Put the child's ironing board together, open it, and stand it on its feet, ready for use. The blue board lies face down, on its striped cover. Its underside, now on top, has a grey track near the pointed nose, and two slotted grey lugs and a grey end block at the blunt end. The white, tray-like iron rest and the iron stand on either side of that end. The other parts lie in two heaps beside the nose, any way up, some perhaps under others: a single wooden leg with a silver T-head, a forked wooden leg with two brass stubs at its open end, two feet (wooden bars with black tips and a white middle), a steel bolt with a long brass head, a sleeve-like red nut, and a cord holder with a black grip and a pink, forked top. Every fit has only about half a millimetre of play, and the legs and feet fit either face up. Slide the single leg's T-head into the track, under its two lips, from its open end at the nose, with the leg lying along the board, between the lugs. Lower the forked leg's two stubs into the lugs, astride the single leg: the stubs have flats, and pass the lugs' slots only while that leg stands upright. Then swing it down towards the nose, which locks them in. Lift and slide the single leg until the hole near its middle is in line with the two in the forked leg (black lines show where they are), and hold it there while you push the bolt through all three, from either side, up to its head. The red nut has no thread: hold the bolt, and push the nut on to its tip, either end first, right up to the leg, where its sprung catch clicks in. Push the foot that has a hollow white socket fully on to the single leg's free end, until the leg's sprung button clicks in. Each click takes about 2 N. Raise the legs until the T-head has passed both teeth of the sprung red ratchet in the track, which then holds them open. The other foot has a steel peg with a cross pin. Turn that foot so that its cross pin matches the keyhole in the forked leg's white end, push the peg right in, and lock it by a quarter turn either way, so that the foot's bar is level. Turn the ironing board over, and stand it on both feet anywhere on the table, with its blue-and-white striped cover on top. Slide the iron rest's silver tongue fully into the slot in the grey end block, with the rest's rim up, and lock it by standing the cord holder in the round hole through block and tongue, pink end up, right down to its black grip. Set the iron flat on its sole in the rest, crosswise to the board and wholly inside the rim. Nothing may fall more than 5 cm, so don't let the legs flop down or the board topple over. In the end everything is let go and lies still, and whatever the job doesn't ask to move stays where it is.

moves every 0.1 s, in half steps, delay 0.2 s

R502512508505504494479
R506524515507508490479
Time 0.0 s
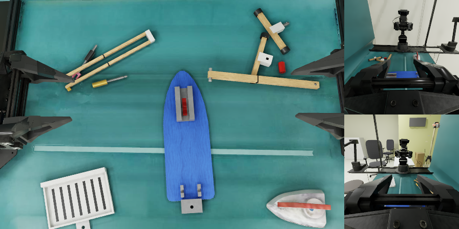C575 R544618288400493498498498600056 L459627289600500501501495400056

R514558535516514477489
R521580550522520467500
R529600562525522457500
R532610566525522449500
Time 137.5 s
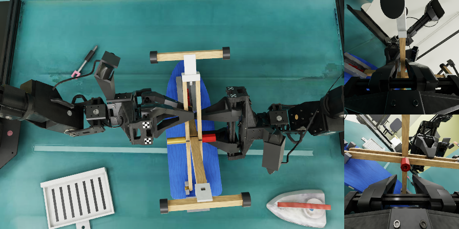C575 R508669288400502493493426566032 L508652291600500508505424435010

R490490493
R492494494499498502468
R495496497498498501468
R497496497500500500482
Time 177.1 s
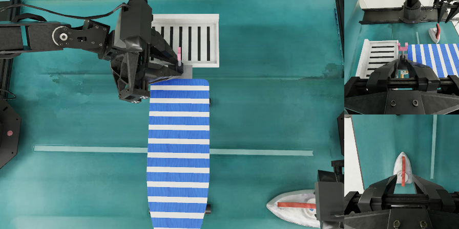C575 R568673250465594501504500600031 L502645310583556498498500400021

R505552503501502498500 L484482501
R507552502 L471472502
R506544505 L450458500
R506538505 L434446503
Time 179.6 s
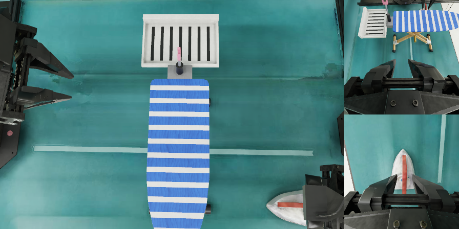C575 R568686250466594502505500600031 L456635298577564499498500400028

hold
hold
hold
hold
R500500500498500501469
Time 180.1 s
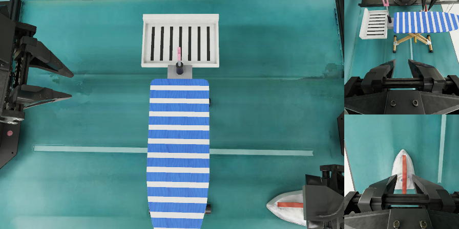C575 R568686250466594502505500600031 L456635298577564499499500400028

R500500500498502501469
R498500501498502501482
R500500500500500500490
R498500501500500500490
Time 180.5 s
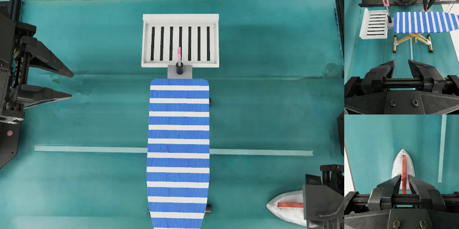C575 R568686250466594501505500600010 L456635298577564499499500400028

R500500500500500500490
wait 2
R498488501
R498476501
R494452508
R489430512
R478416540
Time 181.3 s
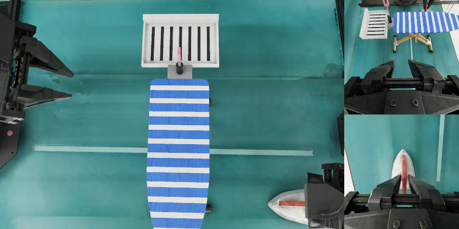C575 R569684251467594502505500600010 L456635298577564499499500400028

R473414564
R466416591496504499490
R466416604494502500490
R463416609494504502490
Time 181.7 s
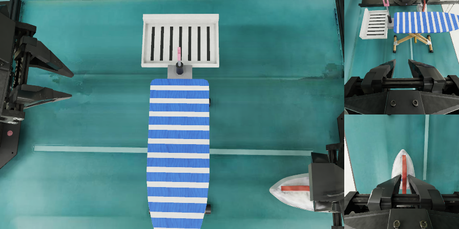C575 R567672260467594502503499600010 L456635298577564499499500400028

R464416611494504502490
R464416611494502502490
R462412613494502502490
R462412613494504502490
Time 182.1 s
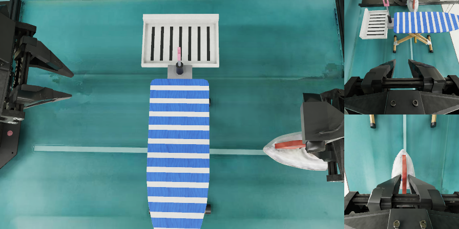C575 R561659281468595501502499600010 L456635298577564499499500400028

R462414613494502502490
R462414613494502502490
R460414614495502504490
R457416610495500504490
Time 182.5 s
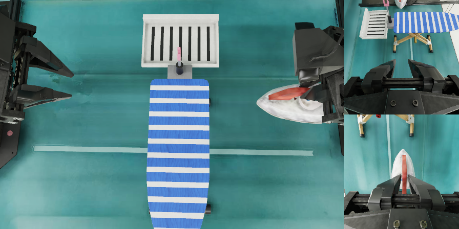C575 R556645301468595500501500600010 L456635298577564499499500400028

R457418608
R439434584
R422450562
R398468530
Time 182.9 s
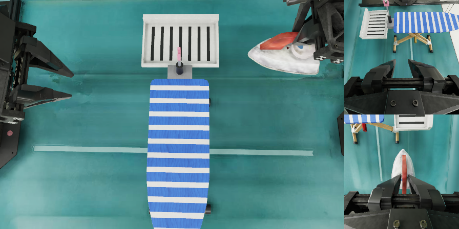C575 R550633321469595499502502600010 L456635298577564499499500400028

R385480513
R377486499
R376488495
R376486497
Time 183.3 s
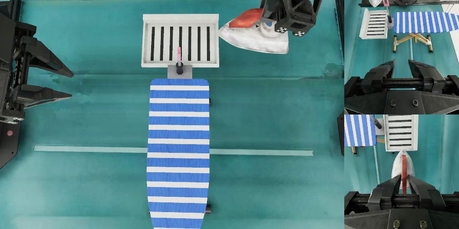C575 R534630328469595498502503600010 L456635298577564499499500400028

R376486497
R394488495
R411492495
R442496494
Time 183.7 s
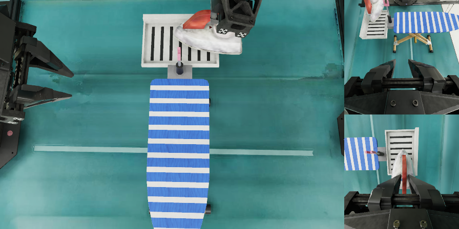C575 R514631328470595498502503600010 L456635298577564499499500400028

R467500493502498506490
R483502492
R488500493
R494494493
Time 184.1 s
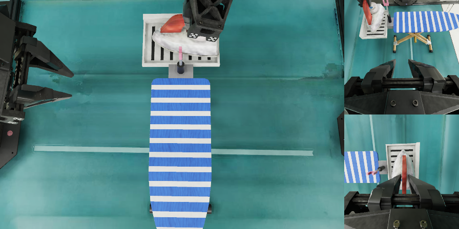C575 R505634328470595498501503600010 L456635298577564499499500400028

R496490493
R498488494
R496488495
R496486495
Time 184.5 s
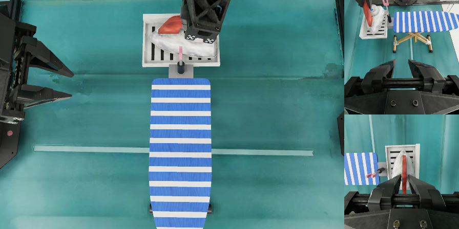C575 R504635328469595498501503600010 L456635298577564499499500400028

R496488495
R498486494
R498488494
R498488494
R499488496
R499490498
R500490500
R500492500
R500496500
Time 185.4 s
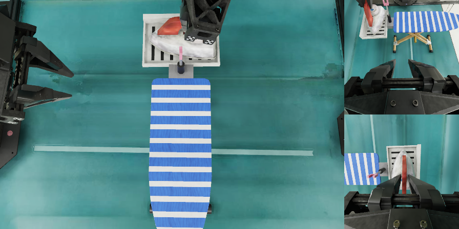C575 R504635327468595498501503600010 L456635298577564499499500400028

hold
R498496501
hold
hold
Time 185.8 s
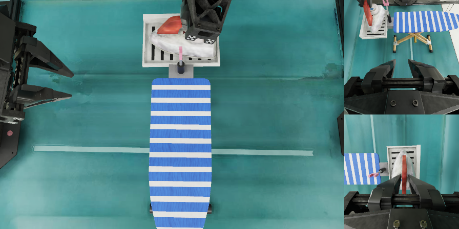C575 R504634327468595498501503600010 L456635298577564499499500400028

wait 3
R500502500
hold
R500506500499498502490
R500508500
R502512501499498502490
R507516502499498502490
R507516504
R507514504498498501490
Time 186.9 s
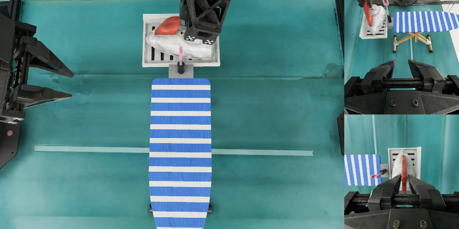C575 R503634326465594497500503600010 L456635298577564499499500400028

R508516506
R509516508
R509514508
R509516508
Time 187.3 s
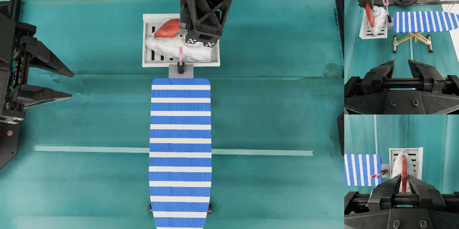C575 R503635326464593496498504600010 L456635298577564499499500400028

R509512508
R509510508
R509510508
R508510506
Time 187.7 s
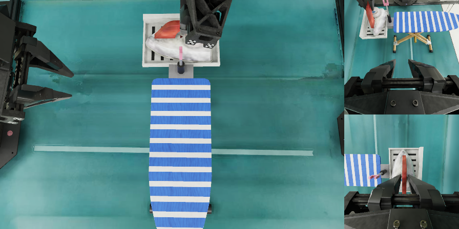C575 R503636326464593496499504600010 L456635298577564499499500400028

R506506507
R503506503
hold
hold
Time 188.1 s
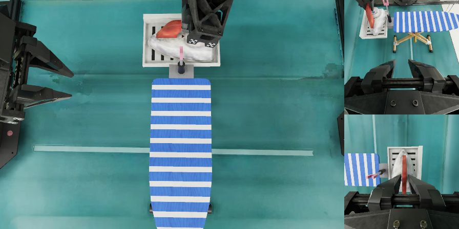C575 R504637327465593496499504600010 L456635298577564499499500400028

hold
R501502502500500500522
R500502500500500500522
R500502500500500500517
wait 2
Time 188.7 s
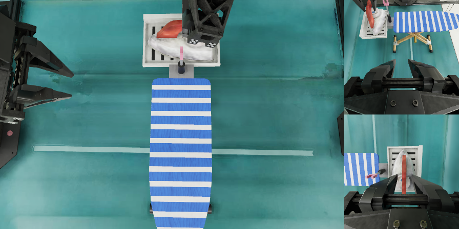C575 R504637327465593496499504600030 L456635298577564499499500400028

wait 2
R502498499
R502494499
R506482500
R512468499
R536452494500500508500
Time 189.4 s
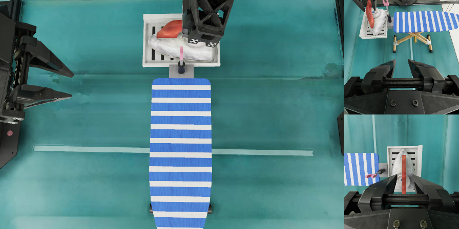C575 R504637327465593496499504600031 L456635298577564499499500400028

R555442490500500515500
R589448482500502521500
R612464476499502525500
R619474472500502527500
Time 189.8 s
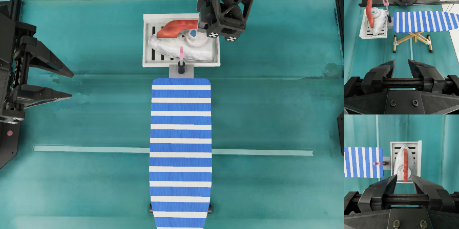C575 R512629325460592496498504600031 L456635298577564499499500400028

R616480470498502528500
R587492477497502520500
R560500483496502514500
R526510490
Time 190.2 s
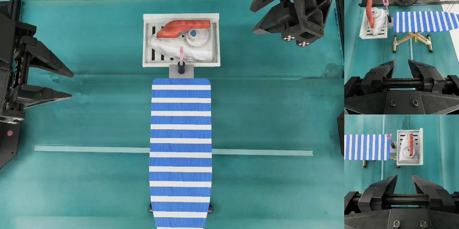C575 R533622321444583497498502600031 L456635298577564499499500400028

R507512496
R494516502
R492514502
R493514504
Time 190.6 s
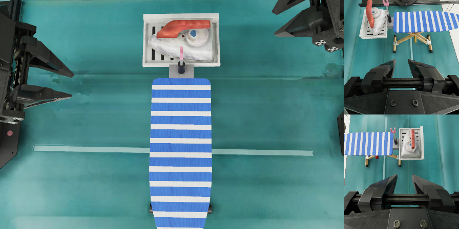C575 R539621319440580497499503600031 L456635298577564499499500400028

R494514502
R496508501
hold
hold
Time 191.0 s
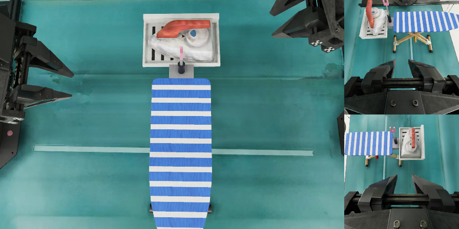C575 R538622319441580496499504600031 L456635298577564499499500400028

hold
hold
hold
hold
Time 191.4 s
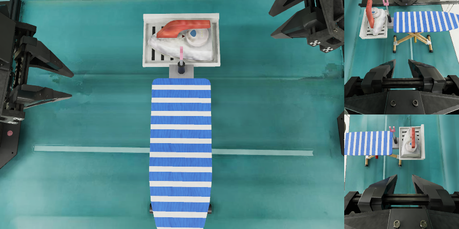C575 R538623319441581496499504600031 L456635298577564499499500400028

hold
hold
hold
hold
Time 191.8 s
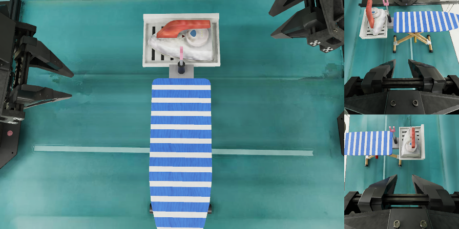C575 R538623319441581496499504600031 L456635298577564499499500400028

hold
hold
hold
hold
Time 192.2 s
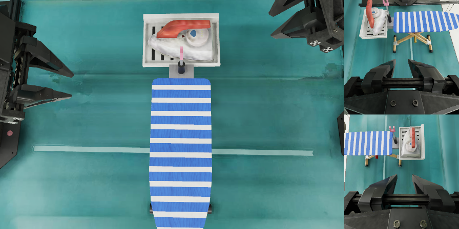C575 R538623319441581496499504600031 L456635298577564499499500400028

hold
hold
hold
hold
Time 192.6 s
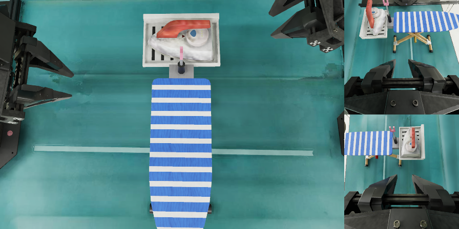C575 R538623319441581496499504600031 L456635298577564499499500400028

done
